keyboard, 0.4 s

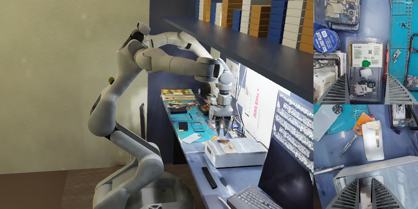R 368 736 1541, 2 100 1, 100 -2 -7, 26. L 423 821 1951, -1 100 1, -99 -1 -16, 84. Base. Camera 867, 0 34 94, 100 0 0

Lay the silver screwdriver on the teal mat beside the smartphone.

R> a37 f25 w52 i1 e8 j2 L> d2 r5 w15 l1 x1
